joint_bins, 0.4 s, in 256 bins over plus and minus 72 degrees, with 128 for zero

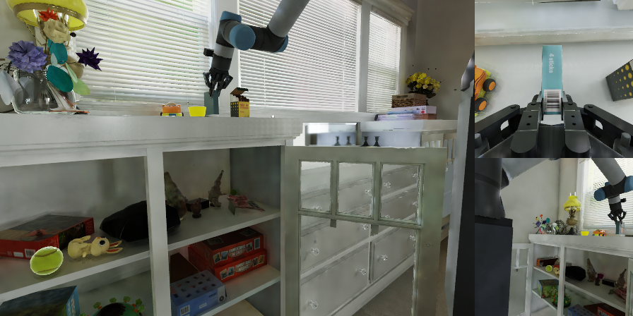R joints -209 -42 70 -148 -86 -8, 836 -282 501, 47 -17 -87, -34 -94 0, 18. Camera 120 539 349, 59 -80 -11, -81 -59 -2

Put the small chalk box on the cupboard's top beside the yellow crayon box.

128 128 128 128 128 128 0
